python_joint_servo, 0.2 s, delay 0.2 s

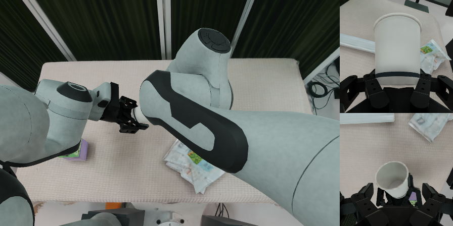R joints 32 -8 2 -138 30 138 54, 394 85 242, -4 37 -93, -100 -8 1, 85. L joints 18 -3 -11 -153 -67 120 84, 385 140 149, 5 -79 -61, -94 -24 23, 52. Camera 119 19 871, 38 4 -92, 8 -100 -1
right.servo_j([0.565, -0.131, 0.040, -2.409, 0.521, 2.405, 0.947])
right.gripper.move(0.085)
left.servo_j([0.313, -0.049, -0.184, -2.676, -1.166, 2.097, 1.467])
left.gripper.move(0.052)

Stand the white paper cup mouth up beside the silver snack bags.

left.servo_j([0.348, 0.009, -0.136, -2.643, -1.173, 1.995, 1.817])
left.gripper.move(0.051)
